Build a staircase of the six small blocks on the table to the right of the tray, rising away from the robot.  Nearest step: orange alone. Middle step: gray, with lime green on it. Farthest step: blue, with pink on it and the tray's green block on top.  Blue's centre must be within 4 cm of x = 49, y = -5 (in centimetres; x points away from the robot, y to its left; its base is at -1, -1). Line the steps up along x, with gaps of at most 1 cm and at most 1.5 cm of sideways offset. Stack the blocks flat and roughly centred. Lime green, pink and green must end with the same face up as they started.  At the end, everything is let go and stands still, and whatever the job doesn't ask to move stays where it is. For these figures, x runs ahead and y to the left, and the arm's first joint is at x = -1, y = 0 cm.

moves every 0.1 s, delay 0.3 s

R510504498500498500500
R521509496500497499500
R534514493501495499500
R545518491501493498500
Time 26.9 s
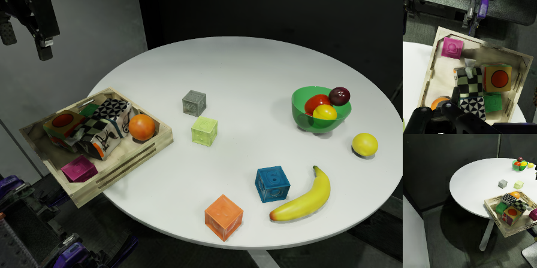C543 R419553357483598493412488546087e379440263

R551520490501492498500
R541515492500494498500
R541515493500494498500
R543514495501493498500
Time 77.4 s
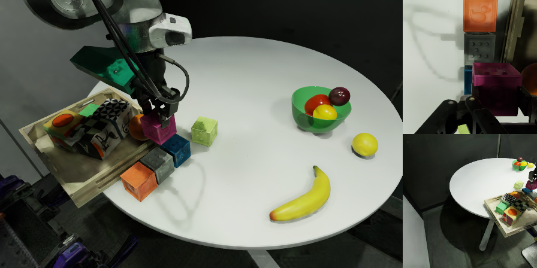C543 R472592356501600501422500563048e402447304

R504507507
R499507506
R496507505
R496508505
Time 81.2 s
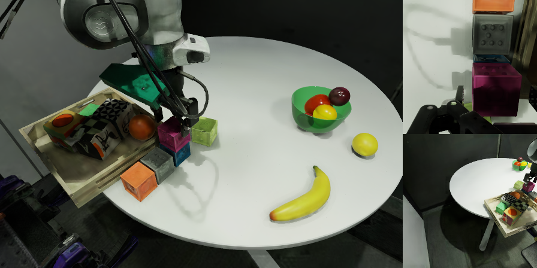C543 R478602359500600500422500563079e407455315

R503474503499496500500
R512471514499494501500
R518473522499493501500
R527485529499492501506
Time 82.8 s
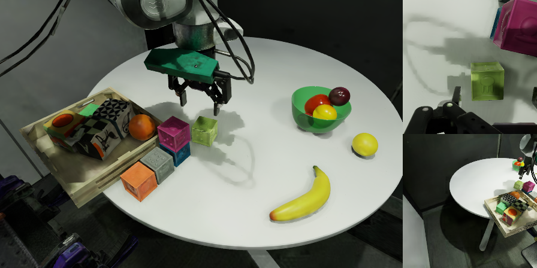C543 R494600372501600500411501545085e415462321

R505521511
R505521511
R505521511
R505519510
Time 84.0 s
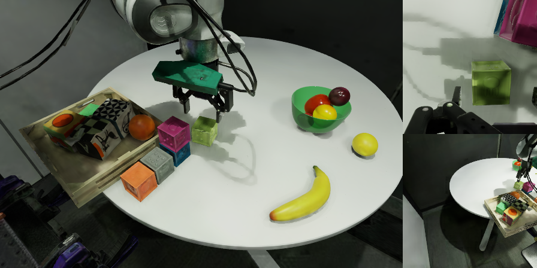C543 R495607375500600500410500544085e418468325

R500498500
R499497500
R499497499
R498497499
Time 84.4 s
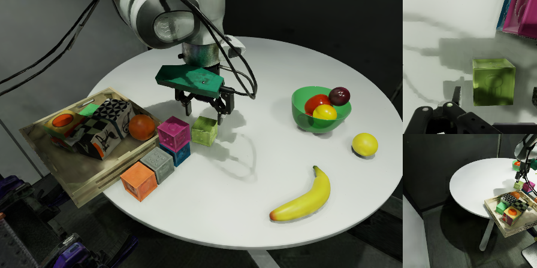C543 R496610376500600500410500544085e419470327

R498497499
R498497499
R498497499
R498497499
R498497499
R498498498
R497499498
R497500497
R497500497
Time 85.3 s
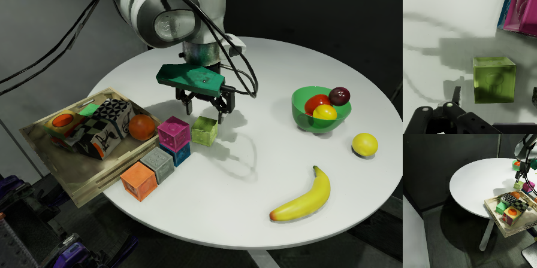C543 R497609376501600500410501544085e419470327

R497500497
R498500498
R498500499
hold
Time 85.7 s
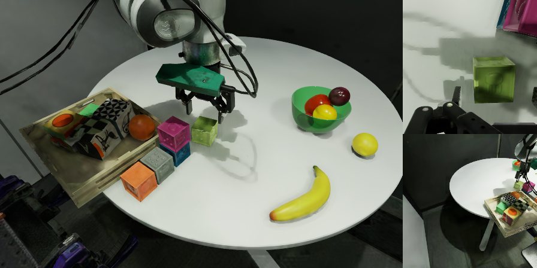C543 R496609376500600500410500544085e419470327

hold
hold
hold
R501508501500498500500
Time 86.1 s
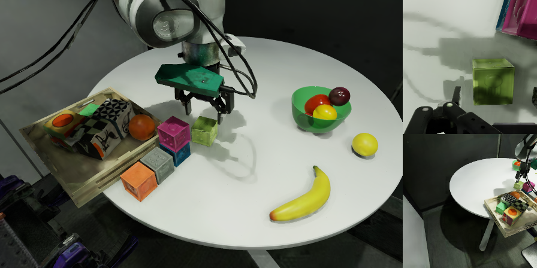C543 R496609376500600500410500544085e419470327

R501517501500496500500
R502524500500497500500
R504530500
R507529501
R508527502
R509520504
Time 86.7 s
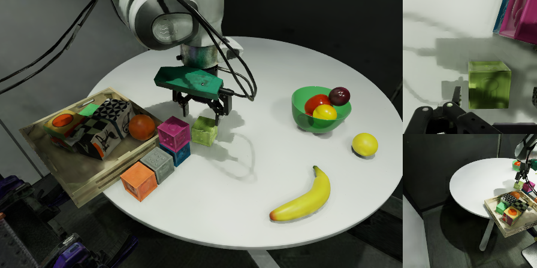C543 R494611375498600500409499542085e419470327

R510514506
R510510506
R511509507
R511508507501500498460
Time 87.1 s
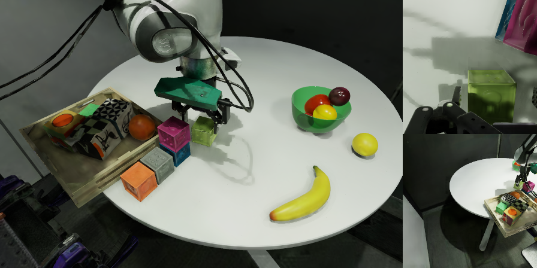C543 R493616374498600499409499541085e421473328

R511508507501500498460
R509508505500500498460
R507508504500500499460
R504505502500500500460
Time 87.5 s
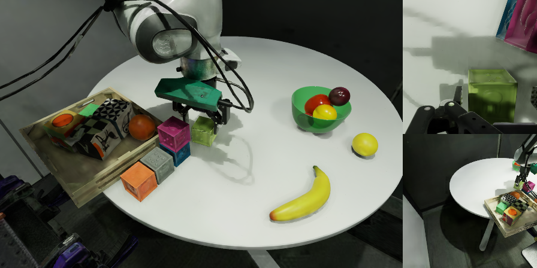C543 R494617375499600500409499541078e421473328

R502502501500500500460
R501500500500500500460
R499501499500500500460
R499501499500500500460
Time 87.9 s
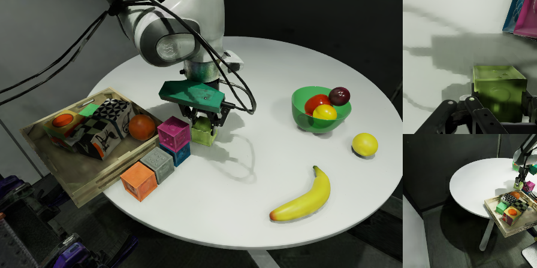C543 R496619376500600500409500541049e422475329

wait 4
R494492494
R488483490
R488460489
R487438489
R487417489
R484428489
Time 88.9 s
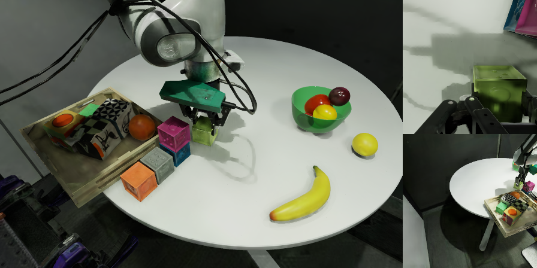C543 R496618376500600500409500541049e422474329

R480425486498502502490
R472427477498504502490
R466424469497506502490
R467441472498506502490
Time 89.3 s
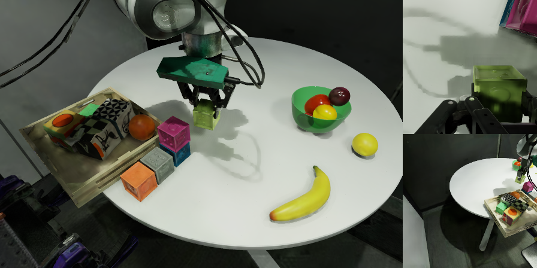C543 R497602376502600502408501540049e417466323

R456448463498508503490
R447454454498510503490
R453467459498508503490
R451473459499508503490
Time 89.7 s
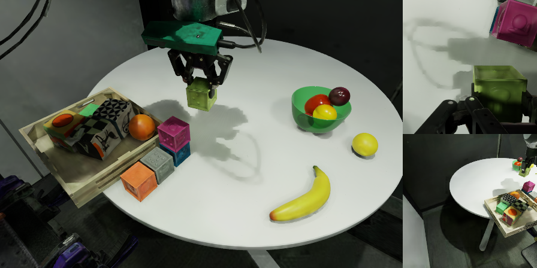C543 R494585372502600502410501543049e411455314

R451478459500508503490
R450481456499509502490
R457484464500508502490
R457492465501509501490
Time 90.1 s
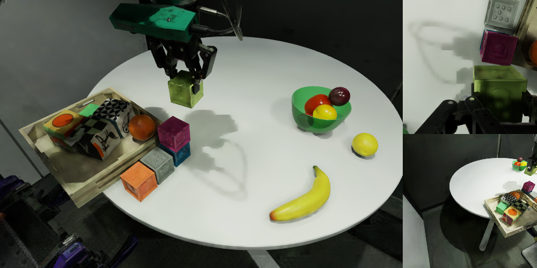C543 R485577364502600500413501549049e405447302

R457501464501510501490
R460506466501510501490
R466520473501508501490
R474530481501505500490
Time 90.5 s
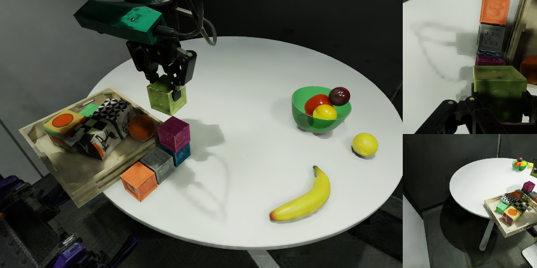C543 R477575354500600499417501555049e401443291

R481539487501504500490
R485532491500504500490
R490536495
R493535497
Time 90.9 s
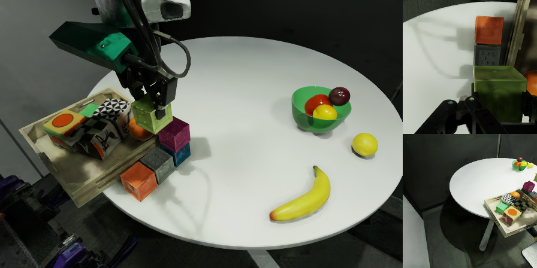C543 R470581347500600500420500560049e400442288

R494535499
R495532498
R495527498
R497517498
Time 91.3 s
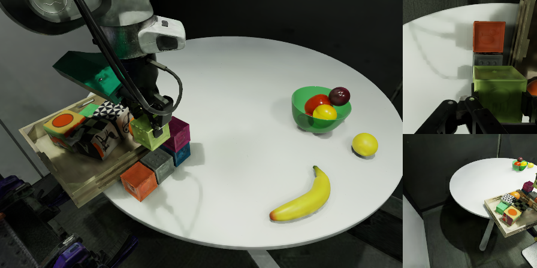C543 R468591346500600500422500563049e402444295

R499512499
R501508501
R502507502
R503507502
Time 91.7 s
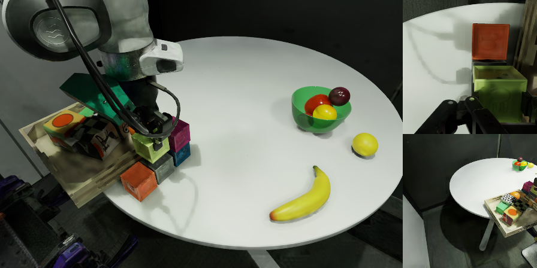C543 R467600346500600499422501562049e404447303

R503508502
R502508502
R502508502
R501505502
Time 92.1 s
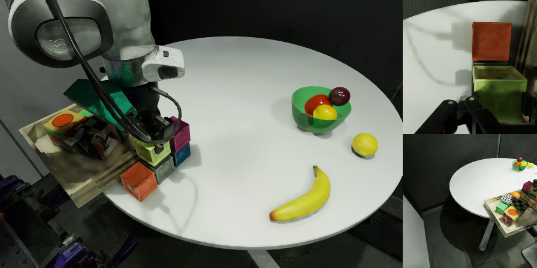C543 R467602346500600499422501562049e405449306

R501502501
hold
R501497501
R500497500
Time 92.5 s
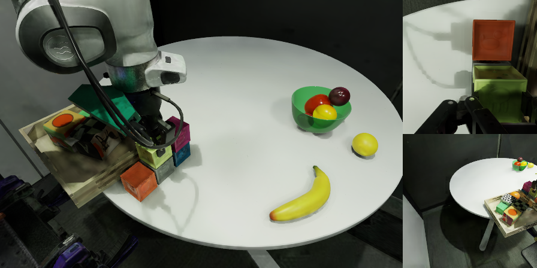C543 R467605347500600499422501562049e406450308

R500497500
R499498500
R498498500
R498498500
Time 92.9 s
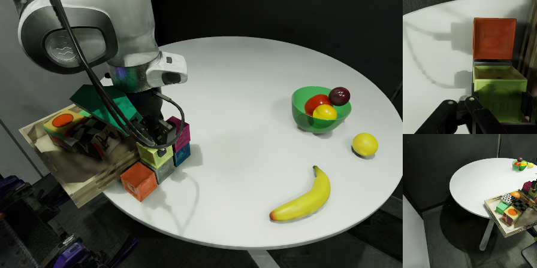C543 R468605347501600499422501563049e407451309

R498498500
R498498500
R498498500
R498498500
R498498500501499501531
R498498500501499501531
R498498499501500501531
R498499499500500501524
R498500498500500501516
R497501498499500501508
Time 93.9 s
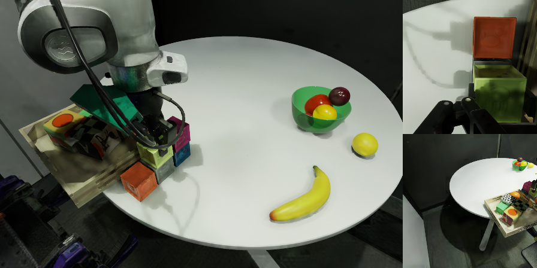C543 R468605347500600500422500562059e407451308

R498501498
R499501499
hold
hold
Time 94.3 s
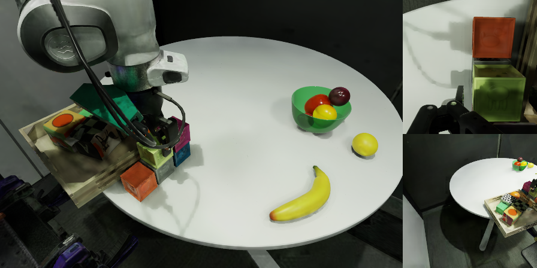C543 R468604347500600500422500562079e407450308

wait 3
R494499492
R489499485
R480497473
R474495465
R473493464
R470495463502501497460
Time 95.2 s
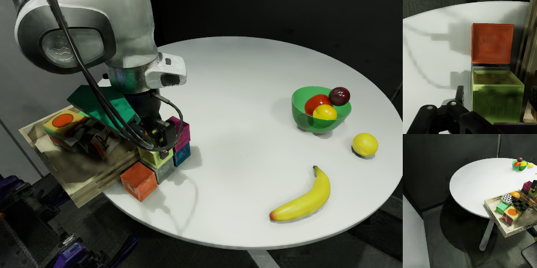C543 R466605345498600499422499562080e406450307

R469497464503501497460
R469499466502501497462
R473511469502500497460
R478521473502500497463
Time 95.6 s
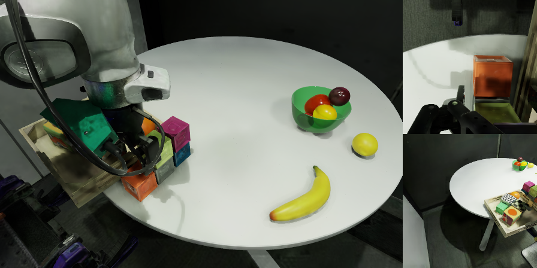C543 R458605334497600498422499562073e404447301

R486521482502500497472
R497527487500499497480
R505531492499499496489
R509530494499500497500
